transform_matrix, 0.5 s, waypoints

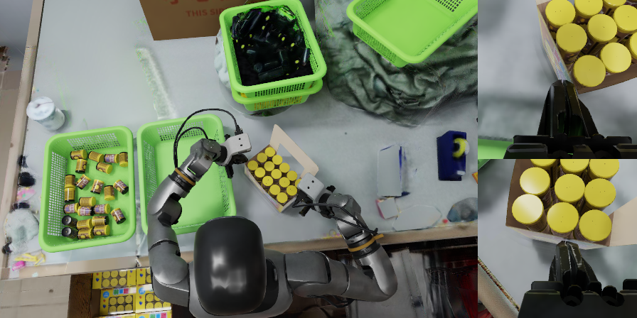R 208 -195 79, 40 43 -81, 72 -70 -1, 0. L 335 -46 80, 8 -65 -76, -98 -17 4, 0. Camera -21 -8 1009, 36 -2 -93, -9 -100 -1
right matrix: 0.569 0.716 0.405 0.208 0.575 -0.698 0.427 -0.195 0.588 -0.010 -0.809 0.079; gripper: 0.000
left matrix: 0.159 -0.984 0.079 0.335 -0.742 -0.172 -0.648 -0.046 0.652 0.045 -0.757 0.080; gripper: 0.000

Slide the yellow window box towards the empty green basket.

right matrix: 0.520 0.699 0.491 0.280 0.539 -0.715 0.447 -0.223 0.663 0.032 -0.748 0.080
left matrix: 0.217 -0.974 0.057 0.314 -0.758 -0.205 -0.620 -0.038 0.615 0.091 -0.783 0.079
